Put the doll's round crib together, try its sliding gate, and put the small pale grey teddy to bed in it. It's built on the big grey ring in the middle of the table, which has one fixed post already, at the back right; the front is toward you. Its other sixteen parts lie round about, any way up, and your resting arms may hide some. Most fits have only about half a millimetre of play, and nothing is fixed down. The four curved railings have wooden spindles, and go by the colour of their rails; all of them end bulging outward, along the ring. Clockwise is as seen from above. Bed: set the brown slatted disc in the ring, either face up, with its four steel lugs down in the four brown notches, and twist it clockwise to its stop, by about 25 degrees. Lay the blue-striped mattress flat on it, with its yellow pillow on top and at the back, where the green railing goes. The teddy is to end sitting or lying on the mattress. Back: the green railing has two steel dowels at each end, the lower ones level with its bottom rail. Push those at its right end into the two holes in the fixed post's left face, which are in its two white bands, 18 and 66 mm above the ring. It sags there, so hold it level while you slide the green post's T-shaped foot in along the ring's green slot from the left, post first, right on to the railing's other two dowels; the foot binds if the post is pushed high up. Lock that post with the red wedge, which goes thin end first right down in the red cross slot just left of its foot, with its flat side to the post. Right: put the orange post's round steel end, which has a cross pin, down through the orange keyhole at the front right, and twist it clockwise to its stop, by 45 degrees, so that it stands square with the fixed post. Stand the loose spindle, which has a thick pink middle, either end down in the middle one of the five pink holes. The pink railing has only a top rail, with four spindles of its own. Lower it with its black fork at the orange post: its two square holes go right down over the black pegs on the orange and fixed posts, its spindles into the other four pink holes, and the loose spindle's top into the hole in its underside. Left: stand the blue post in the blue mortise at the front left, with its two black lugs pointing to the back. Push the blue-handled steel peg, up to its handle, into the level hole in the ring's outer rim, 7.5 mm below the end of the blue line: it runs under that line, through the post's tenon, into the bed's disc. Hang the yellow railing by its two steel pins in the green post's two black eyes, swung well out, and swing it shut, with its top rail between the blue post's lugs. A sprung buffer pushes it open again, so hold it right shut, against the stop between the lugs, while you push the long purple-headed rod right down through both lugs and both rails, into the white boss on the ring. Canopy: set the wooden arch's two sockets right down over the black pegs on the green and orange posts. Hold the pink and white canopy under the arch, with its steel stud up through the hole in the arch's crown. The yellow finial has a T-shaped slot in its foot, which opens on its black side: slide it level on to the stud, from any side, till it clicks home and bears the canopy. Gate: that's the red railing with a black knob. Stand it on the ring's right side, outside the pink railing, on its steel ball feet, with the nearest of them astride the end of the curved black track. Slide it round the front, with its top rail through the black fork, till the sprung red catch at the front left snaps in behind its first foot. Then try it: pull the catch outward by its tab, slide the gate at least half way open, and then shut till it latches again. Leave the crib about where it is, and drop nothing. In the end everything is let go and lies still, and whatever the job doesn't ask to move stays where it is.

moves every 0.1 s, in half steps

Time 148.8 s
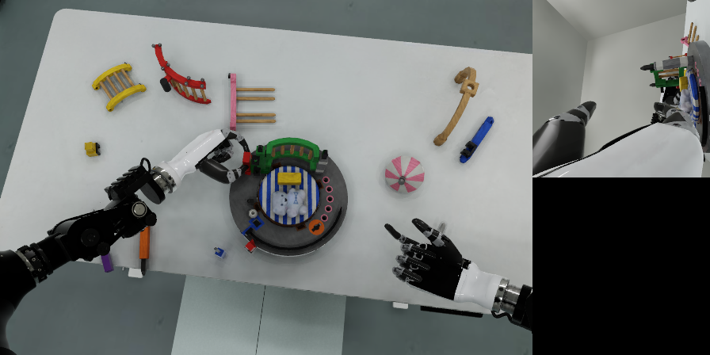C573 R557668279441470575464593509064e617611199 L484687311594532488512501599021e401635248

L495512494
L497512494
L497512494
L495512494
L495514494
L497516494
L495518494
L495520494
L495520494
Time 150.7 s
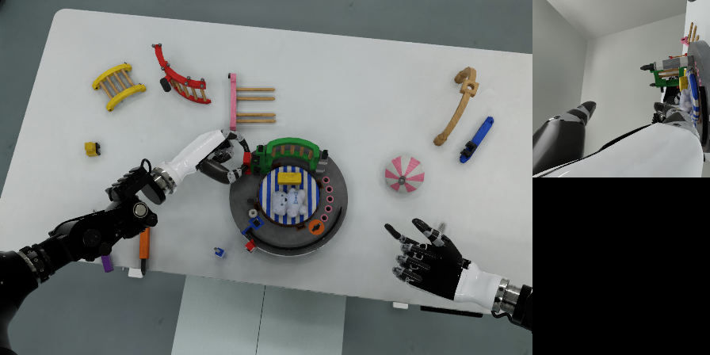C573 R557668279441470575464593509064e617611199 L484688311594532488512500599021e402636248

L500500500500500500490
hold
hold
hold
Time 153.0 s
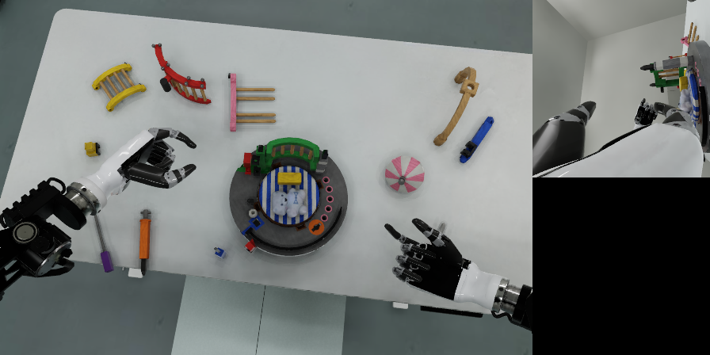C573 R557668279441470575464593509064e617611199 L463648298599506511488532594036e377610231

L444416461477478488500
L463454475485486495500
L483490492496496502500
L496502498
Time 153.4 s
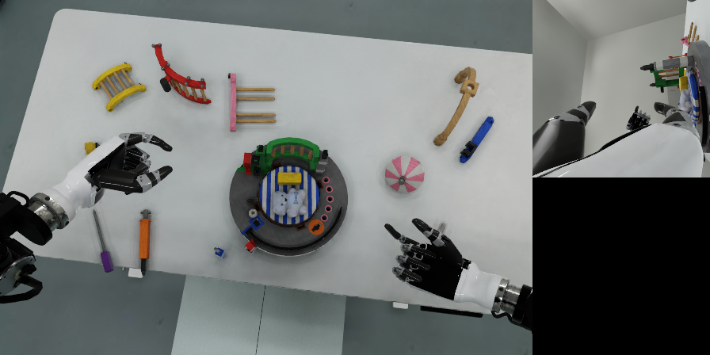C573 R557668279441470575464593509064e617611199 L458640294598504518482541590036e374599224

hold
hold
L500502500e500500500
L498506500494496497500e500504500
L496512502487492493500e500508500
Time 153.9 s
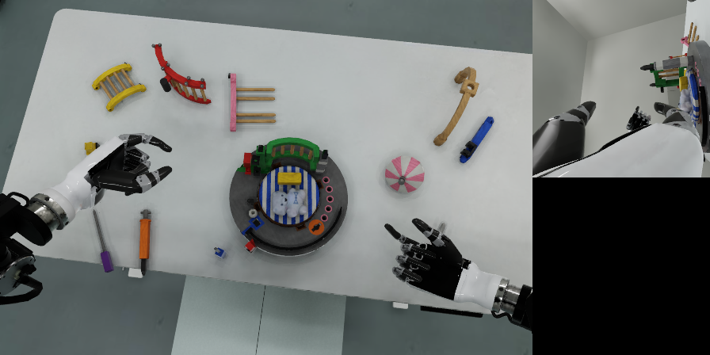C573 R557668279441470575464593509064e617611199 L458640294598503520481544588036e374599224

L494524501481490490500e500512500
L492532499477488486500e500516500
L490538497470484483500e500520498
L487546495464482479500e500522498
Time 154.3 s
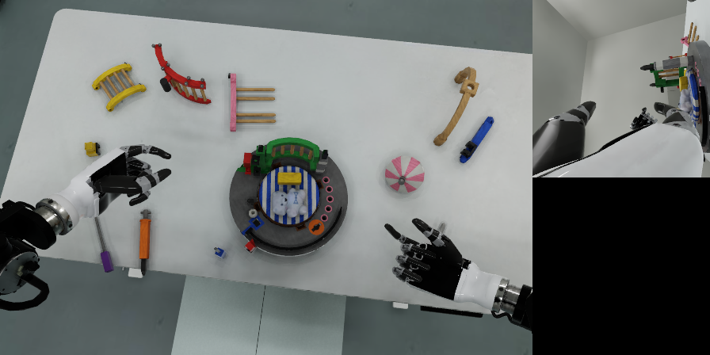C573 R557668279441470575464593509064e617611199 L456646294596496529479561576036e374602224

L487554491459478476500e500526496
L489558489455476474500e499530494
L488562483451474471500e501532492
L490562479449472469500e501534488
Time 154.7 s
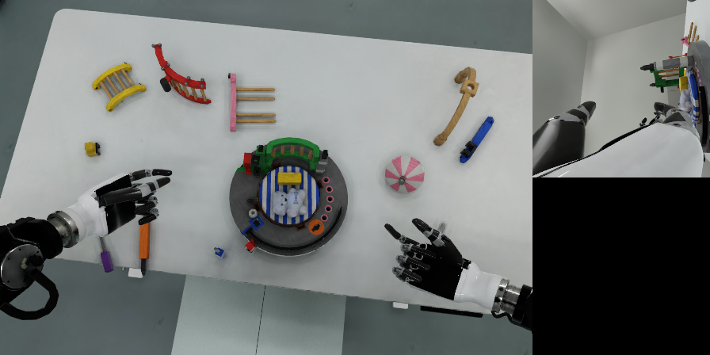C573 R557668279441470575464593509064e617611199 L454656293587490548483586548036e374608222

L489566473447472467500e501534486
L491568469444470463500e502536484
L493566467442466461500e502538480
L494562464442466459500e504538476
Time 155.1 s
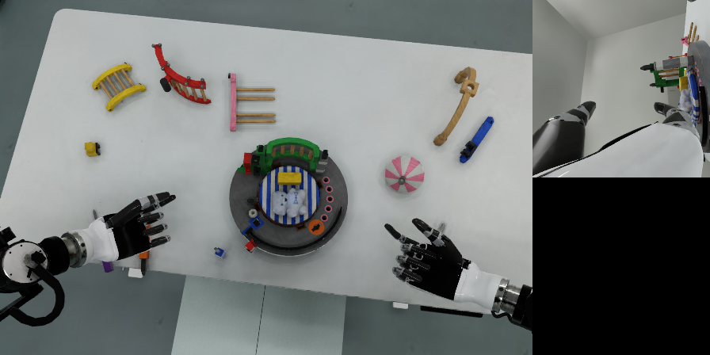C573 R557668279441470575464593509064e617611199 L452667288571493570502600508036e375614219

L496558460442466459500e503536472
L496554460442464458500e505536469
L496552460441462456500e507534465
L494548462443460455500e506532463
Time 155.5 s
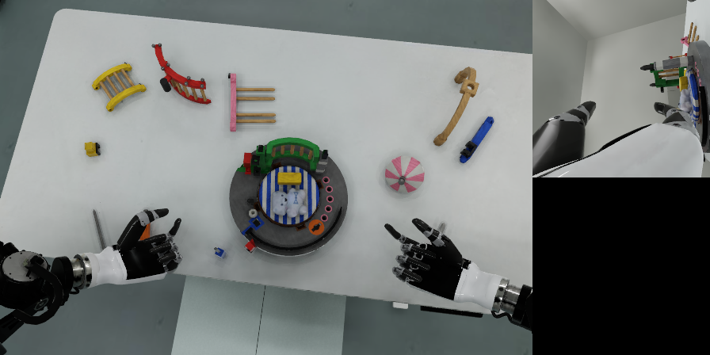C573 R557668279441470575464593509064e617611199 L450677282549506587536589473036e376621213

L493540465445460455500e508530461
L491536467447460455500e510528459
L487534469450458457500e510526457
L483532474454458456500e512522457
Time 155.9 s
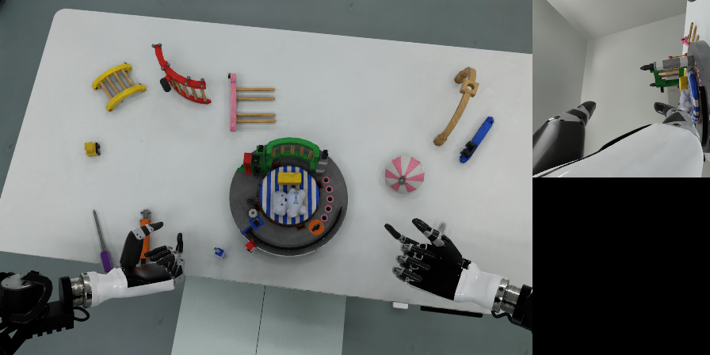C573 R557668279441470575464593509064e617611199 L447683277528527592571559462036e377626205

L480528478458458458500e512520457
L474526482460458462500e512516459
L472524481464460463500e512512459
L468524483468462465500e512510461
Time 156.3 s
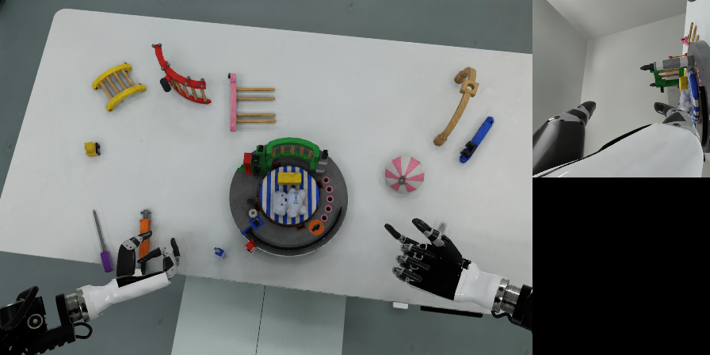C573 R557668279441470575464593509064e617611199 L441688274511546588593526475036e380629197

L468524485471464469500e513508465
L469522487475468474500e511506469
L471518487480470478500e511504471
L473516489484474479500e510504475
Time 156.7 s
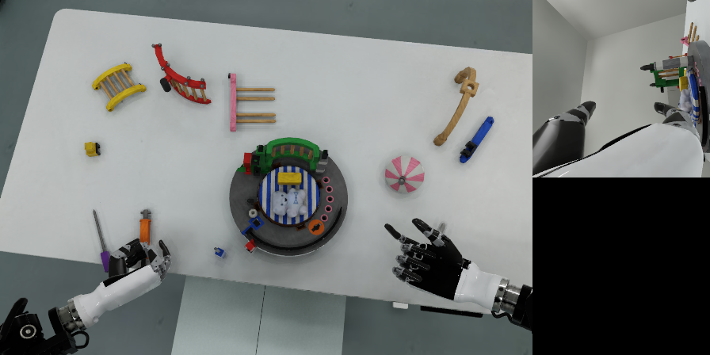C573 R557668279441470575464593509064e617611199 L435692272502557582599507493036e381630192

L477514490486480483500e508502479
L481510494491486489500e507502485
L491506495495492494500e503500492
L498504496e502500496
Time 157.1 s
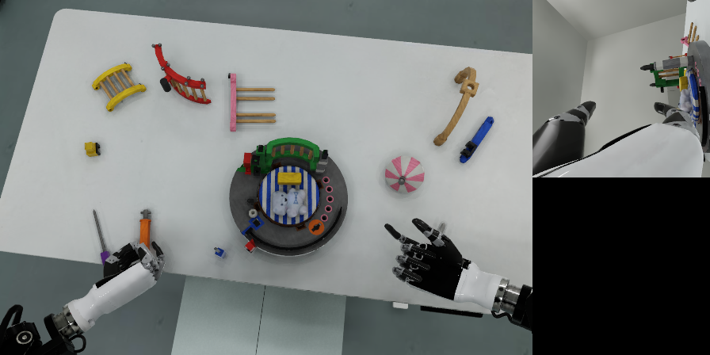C573 R557668279441470575464593509064e617611199 L432694271498563578600499503036e383630189

hold
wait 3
L500506502
L500510504
L501508508
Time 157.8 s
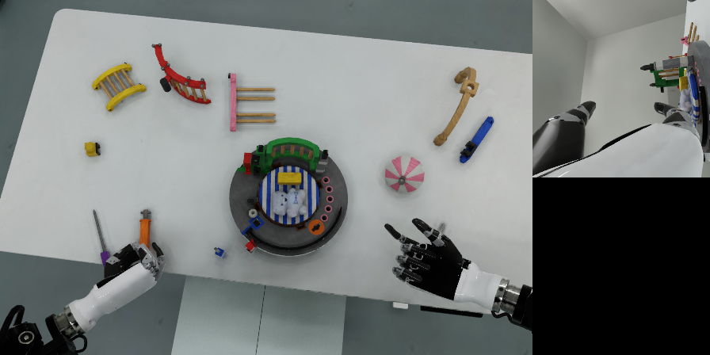C573 R557668279441470575464593509064e617611199 L431696271498563578600499504036e383631189

L501506510500498500500
L501506510
L503508508
L501506506
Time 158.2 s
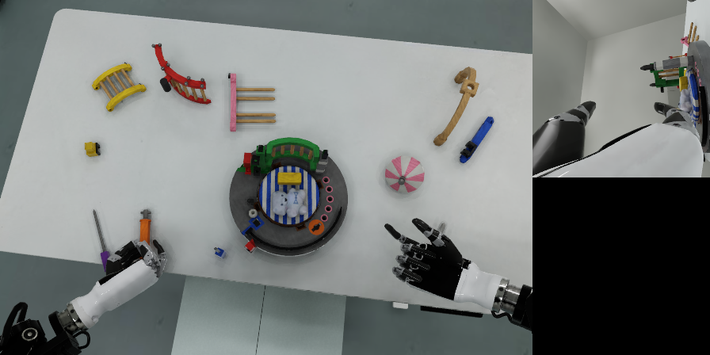C573 R557668279441470575464593509064e617611199 L431697272497563577600499505036e384633190

L503506506
L503506508
L503506508
L501506508
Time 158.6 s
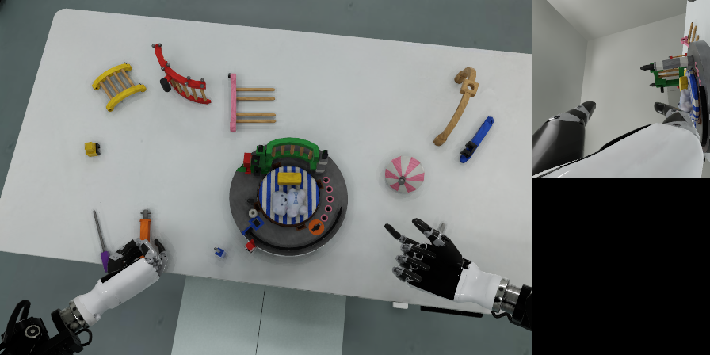C573 R557668279441470575464593509064e617611199 L431699273497563577600499505036e384634191

L501506508
L503502506
L503502506
L503504506
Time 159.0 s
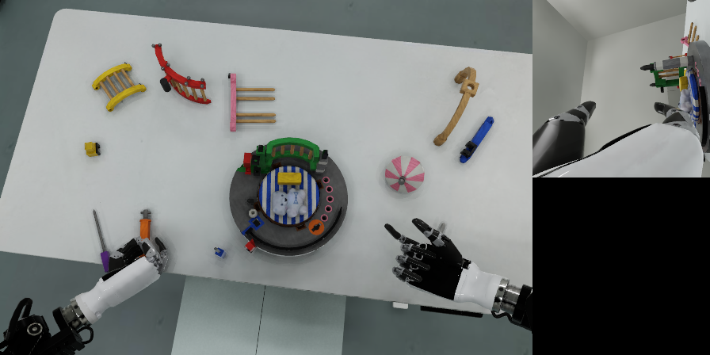C573 R557668279441470575464593509064e617611199 L431700273497563577600499505036e385635191

L501502506500498500481
L502498504502498500481
L502498502502500500491e495496507
Le495496509
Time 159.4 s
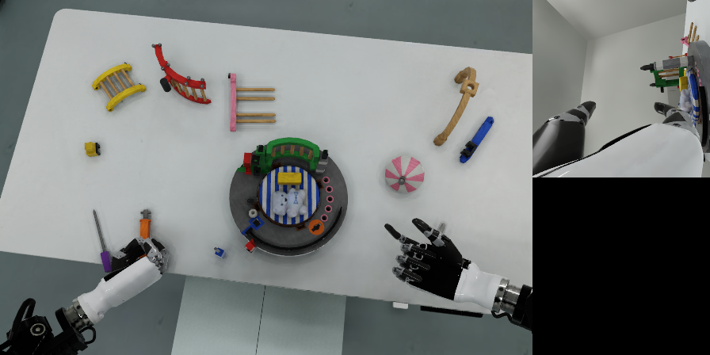C573 R557668279441470575464593509064e617611199 L432700274497563578600498505021e385636192

L498496504
hold
hold
L500502498
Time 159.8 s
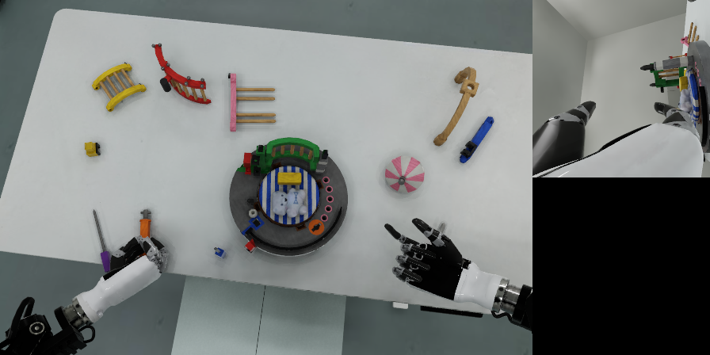C573 R557668279441470575464593509064e617611199 L432700274497563578600499505021e385635192

L500502500
L500502500500500500480
L500500500500500500480
L500502500500500500489
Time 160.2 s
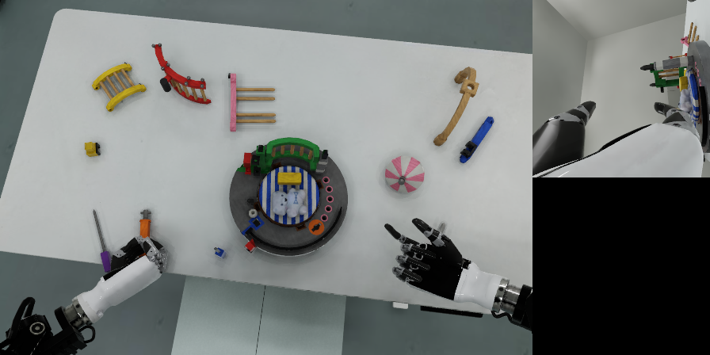C573 R557668279441470575464593509064e617610199 L432700274497563578600499505014e385635192

L500502500500500500489
L500500500500500500489
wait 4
R517498510504504500500e500498504
R555496527514516495500e501486508
R588490540523524488500e501476508
R580488532519520488500e501478506
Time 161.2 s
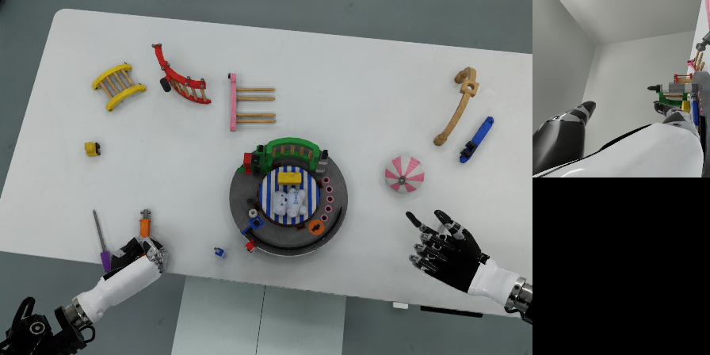C573 R568667284448465578469593522064e617608200 L432700274497563578600499505014e385635192

R540492518509510493500e500488504
R511496505
hold
hold
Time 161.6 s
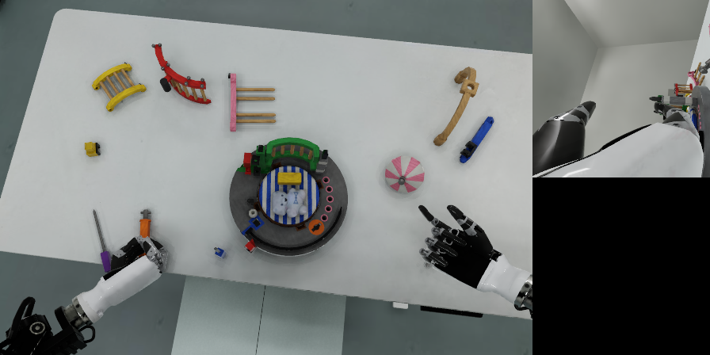C573 R571666285449464578472593525064e617607200 L432700274497563578600499505014e384635192

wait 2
L504474502504502502490
L508450501509506505490
L518448502517512512490
L526460501524518520490
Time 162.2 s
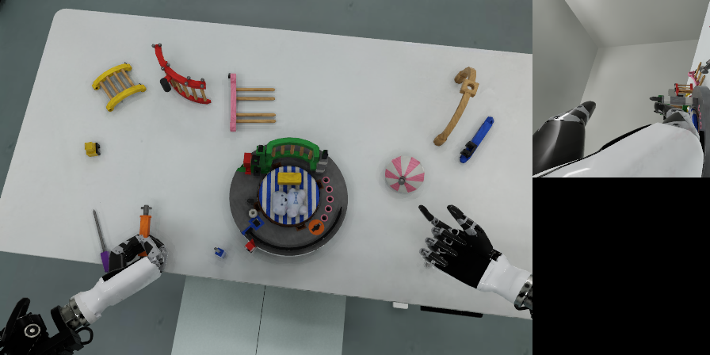C573 R571666285449464578472593525064e617607200 L434692275498555583600505499014e382632192

L529462505526518520490
L531460507528518519490
L531458507528518519490
L531458507528518519490
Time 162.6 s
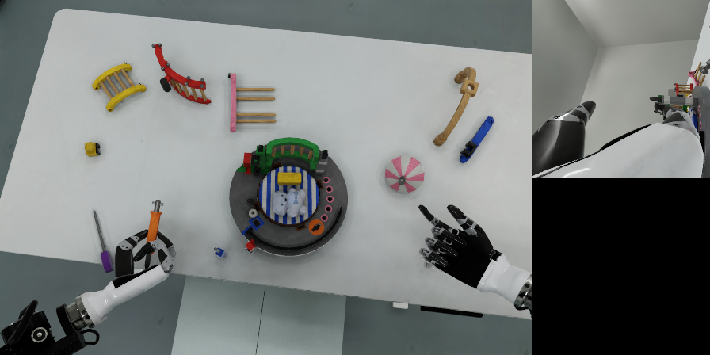C573 R571666285449464578472593525064e617607200 L440685276502540592598519490014e382631193

L531458509528518519490
L531460509528520519490
L531458509528520519490e497500508
L529458509528518519490e497500510
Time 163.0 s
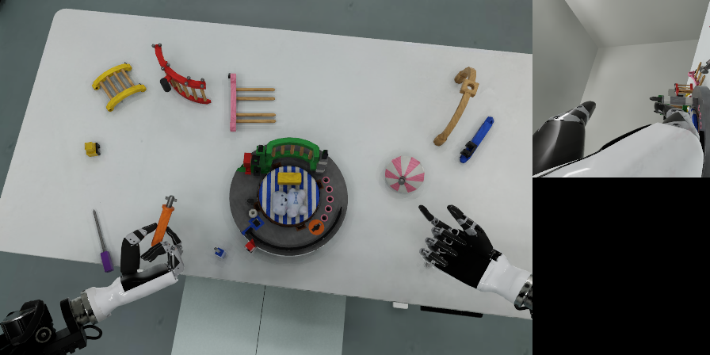C573 R571666285449464578472593525064e617607200 L446676277511520597591538482014e380630195

L531460507528518519490
L531460509530518519490
L531458509530518519490
L531458509528518519490
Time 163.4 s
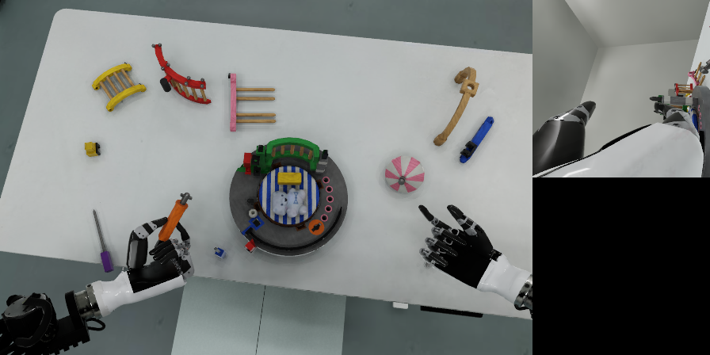C573 R571666285449464578472593525064e617607200 L453668279522502598582554480014e379629198

L531456509528520519490
L533456509530520519490
L531458509530520521490
L531458509528518521490
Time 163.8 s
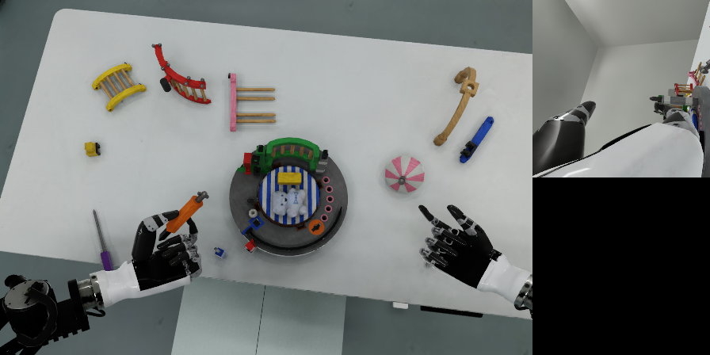C573 R571666285449464578472593525064e617607200 L459660280536487593570569482014e378628203

L531458509528518519490
L533456507530520519490
L519472506519512512490
L506488503506504503490
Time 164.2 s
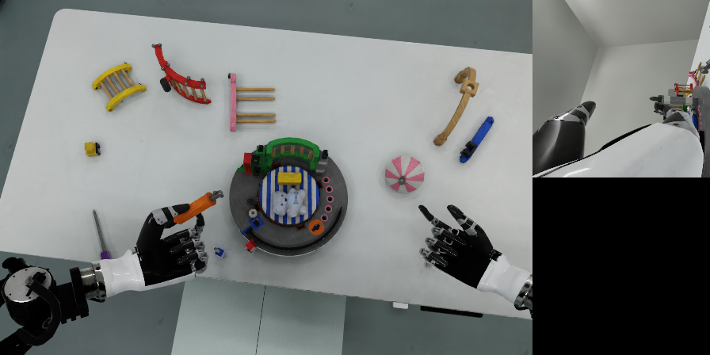C573 R571666285449464578472593525064e617607200 L464653281546478586561578487014e377626208

hold
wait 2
L502498502e500500502
L502498504504502502490e500502504
L507496505510502503490e503506506
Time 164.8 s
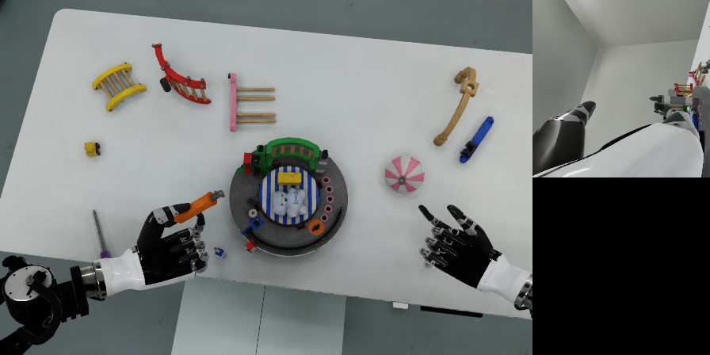C573 R571666285449464578472593525064e617607200 L464653281548477585560579488014e378627209

L509496509515504505490e505510508
L513492511519506506490e505512512
L517490512523506508490e508514515
L521488514527508507490e510516517
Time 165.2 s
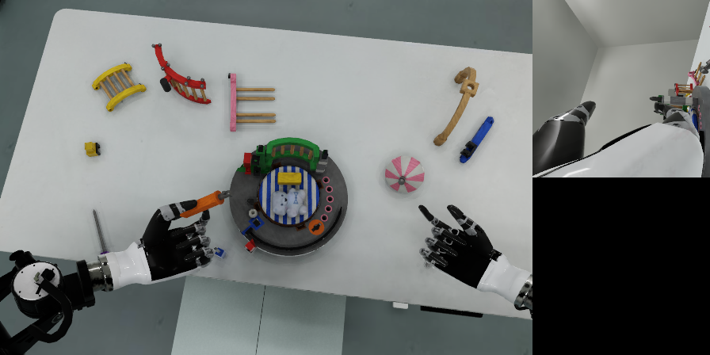C573 R571666285449464578472593525064e617607200 L467652283553468579555583497014e379629211

L523486514531510509490e510518521
L529484513535512511490e512518525
L535482511537512510490e515520529
L539480510539514512490e517520530
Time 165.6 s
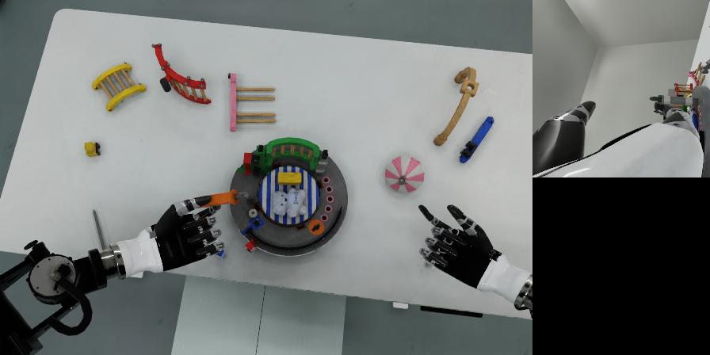C573 R571666285449464578472593525065e617607200 L473650284563455564548587514014e381632216

L543480508544516514490e517520534
L549482503546520514490e520520538
L552482499548520513490e522518540
L556482495550522515490e524516544
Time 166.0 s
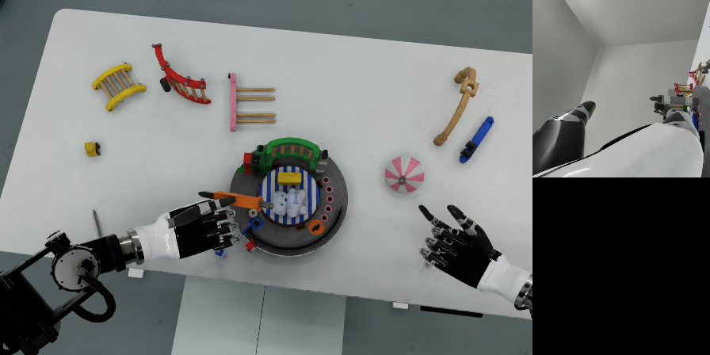C573 R571666285449464578472593525065e617607200 L483648283576447537541584536014e385636223

L560484492552524515490e527514546
L561488488554526515490e529512547
L561492484554528517490e531510549
L560496480554528519490e533506549
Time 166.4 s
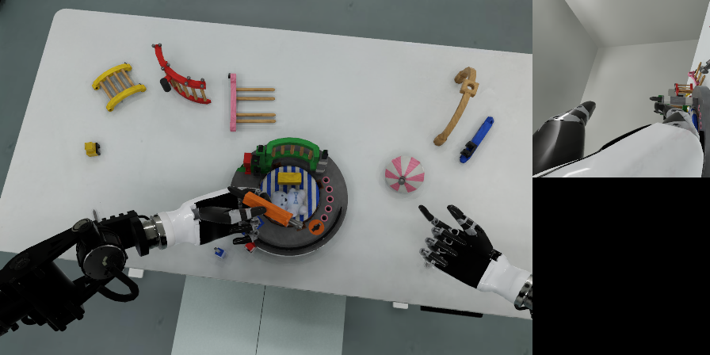C573 R571666285449464578472593525065e617607200 L494649279587451501540571558014e391638232

L560502476556530519490e533504551
L558506476556532519490e535500551
L554512479556532521490e537498551
L552516477556532523490e537494549
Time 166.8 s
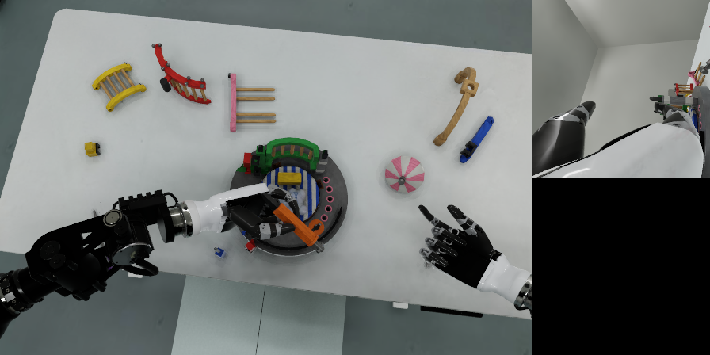C573 R571666285449464578472593525065e617607200 L505653274589473464545551573014e397638242

L546522479554530523490e539490548
L541526484554530523490e539488546
L535528491554530523490e539486544
L532530495552530523490e538484542
